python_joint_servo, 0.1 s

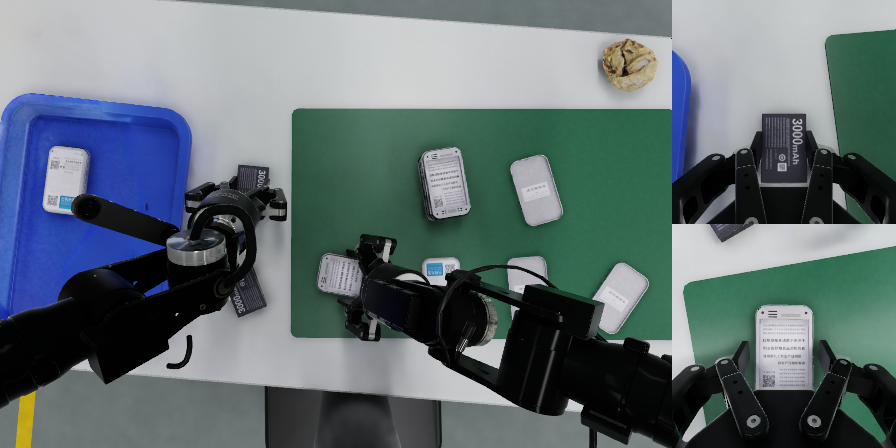R joints 46 2 -11 60 -131 23 6, 234 16 15, 6 41 -91, 99 -14 0, 74. L joints -48 10 9 -64 -114 4 -39, 368 171 22, 43 -3 -90, -6 -100 0, 47. Camera 307 31 695, 1 1 -100, 4 -100 -1
right.servo_j([0.801, 0.042, -0.199, 1.039, -2.290, 0.405, 0.097])
right.gripper.move(0.074)
left.servo_j([-0.830, 0.167, 0.152, -1.116, -1.984, 0.065, -0.676])
left.gripper.move(0.047)

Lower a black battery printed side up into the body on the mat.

right.servo_j([0.817, 0.013, -0.185, 1.105, -2.278, 0.438, 0.078])
left.servo_j([-0.851, 0.204, 0.143, -1.198, -1.994, 0.066, -0.728])
left.gripper.move(0.040)
